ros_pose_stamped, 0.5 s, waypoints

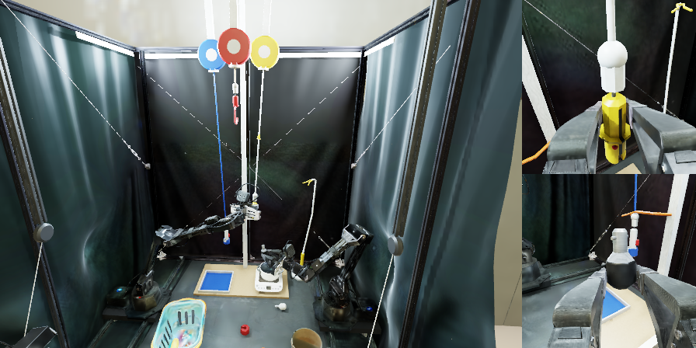R 63 -125 310, 52 83 19, 84 -54 7, 29. L 162 -65 518, 91 -42 2, -42 -91 -3, 20. Camera -999 -168 1026, 96 6 -28, 6 -100 1
right_pose: {position: {x: 0.0628, y: -0.1249, z: 0.3105}, orientation: {x: -0.547, y: -0.326, z: -0.687, w: 0.349}}
right_gripper: {position: 0.0285}
left_pose: {position: {x: 0.1622, y: -0.0646, z: 0.5176}, orientation: {x: 0.682, y: -0.161, z: 0.699, w: 0.141}}
left_gripper: {position: 0.0200}

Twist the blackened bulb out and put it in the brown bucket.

right_pose: {position: {x: -0.0997, y: -0.2309, z: 0.2701}, orientation: {x: -0.536, y: -0.508, z: -0.530, w: 0.417}}
right_gripper: {position: 0.0000}
left_pose: {position: {x: 0.1622, y: -0.0647, z: 0.5176}, orientation: {x: 0.682, y: -0.161, z: 0.699, w: 0.141}}
left_gripper: {position: 0.0000}
